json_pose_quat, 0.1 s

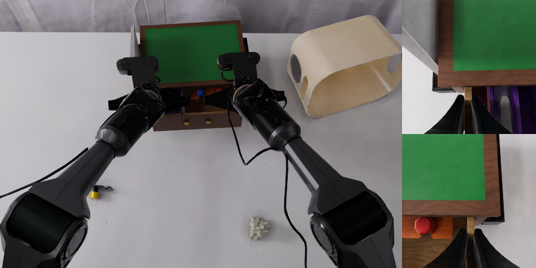R 508 -69 136, 57 4 -82, 8 -100 0, 6. L 494 124 136, 57 4 -82, 7 -100 0, 6. Camera -9 8 972, 45 1 -89, 2 -100 0
{"right": {"position": [0.508, -0.069, 0.136], "rotation": [0.011, -0.954, -0.037, -0.297], "gripper": 0.006}, "left": {"position": [0.494, 0.124, 0.136], "rotation": [0.011, -0.953, -0.035, -0.302], "gripper": 0.006}}

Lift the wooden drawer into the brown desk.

{"right": {"position": [0.511, -0.069, 0.134], "rotation": [0.012, -0.954, -0.039, -0.297], "gripper": 0.000}, "left": {"position": [0.495, 0.124, 0.134], "rotation": [0.011, -0.954, -0.040, -0.297], "gripper": 0.000}}
